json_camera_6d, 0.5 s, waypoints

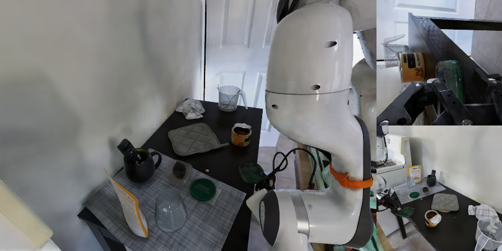R 269 196 652, 18 -26 95, 2 96 26, 37. Camera 530, -3 -84 -55
{"arm": {"position": [0.269, 0.196, 0.652], "rotation": [0.983, 0.027, -0.183, 0.022, 0.964, 0.264], "gripper": 0.037}}

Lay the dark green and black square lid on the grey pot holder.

{"arm": {"position": [0.262, 0.192, 0.653], "rotation": [0.988, 0.016, -0.151, 0.024, 0.965, 0.261], "gripper": 0.038}}
